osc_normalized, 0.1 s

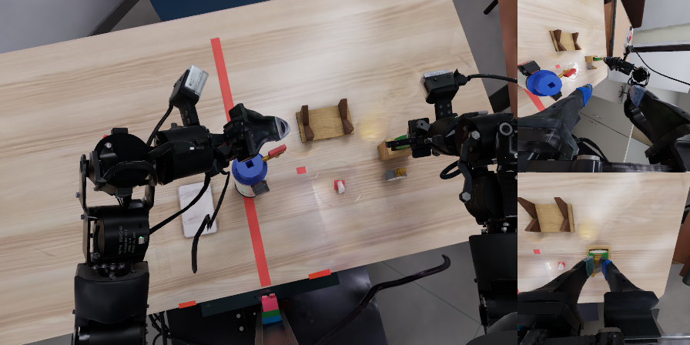R 298 -304 114, 32 0 -95, -3 -100 -1, 9. L 298 -35 281, 14 -87 -47, -9 -48 87, 62. Camera 148 15 779, 21 -5 -98, -21 -98 1

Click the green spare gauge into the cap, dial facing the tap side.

[0.005, 0.000, 0.017, -0.004, -0.007, 0.004, 1.00, 0.000, 0.000, 0.000, 0.000, 0.000, 0.000, -0.34]
